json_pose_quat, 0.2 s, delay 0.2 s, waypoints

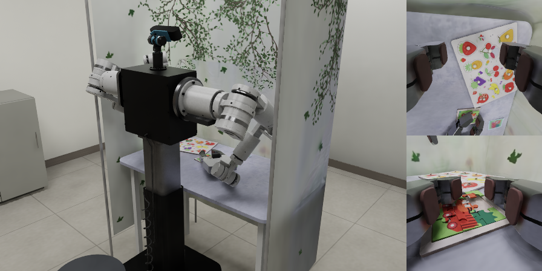R 479 120 30, 57 82 -9, 82 -57 -3, 44. L 442 434 117, 26 0 -97, 96 -3 26, 102. Camera -1083 -1141 869, 72 60 -34, 64 -77 0
{"right": {"position": [0.479, 0.120, 0.030], "rotation": [0.321, -0.661, -0.331, -0.592], "gripper": 0.044}, "left": {"position": [0.442, 0.434, 0.117], "rotation": [0.094, 0.710, 0.692, 0.093], "gripper": 0.102}}

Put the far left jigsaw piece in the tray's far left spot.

{"right": {"position": [0.479, 0.119, 0.030], "rotation": [0.322, -0.661, -0.331, -0.592], "gripper": 0.045}}
